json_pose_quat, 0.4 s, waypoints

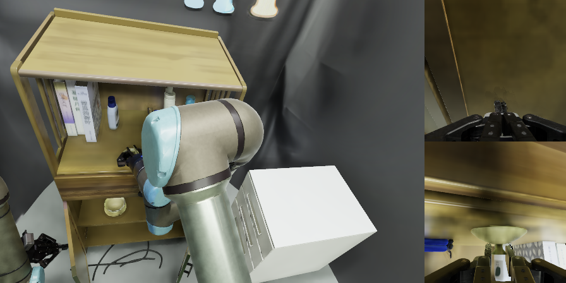R 622 41 32, 87 28 -40, -30 95 0, 20. L 438 292 -324, 28 -76 -59, -94 -35 1, 0. Camera -2 2 711, 67 -28 -68, -19 -96 20
{"right": {"position": [0.622, 0.041, 0.032], "rotation": [0.539, -0.130, 0.828, 0.084], "gripper": 0.020}, "left": {"position": [0.438, 0.292, -0.324], "rotation": [0.263, 0.734, -0.504, 0.370], "gripper": 0.000}}

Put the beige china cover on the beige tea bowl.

{"right": {"position": [0.622, 0.041, 0.058], "rotation": [0.540, -0.129, 0.827, 0.084], "gripper": 0.000}, "left": {"position": [0.438, 0.291, -0.324]}}
